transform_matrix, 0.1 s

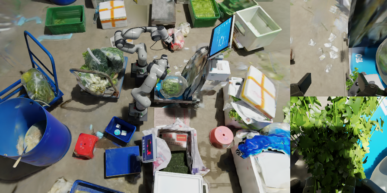R 244 196 291, -5 -20 -98, 79 -61 8, 44. L 345 359 656, 43 2 -90, -2 -100 -3, 88. Camera 50 -1195 2413, 0 45 -89, 100 2 1
right matrix: 0.609 0.792 -0.050 0.244 0.771 -0.605 -0.197 0.196 -0.187 0.082 -0.979 0.291; gripper: 0.044
left matrix: 0.901 -0.024 0.433 0.345 -0.034 -0.999 0.017 0.359 0.432 -0.030 -0.901 0.656; gripper: 0.088

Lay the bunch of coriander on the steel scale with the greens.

right matrix: 0.624 0.778 -0.070 0.253 0.724 -0.610 -0.322 0.208 -0.294 0.150 -0.944 0.223; gripper: 0.005
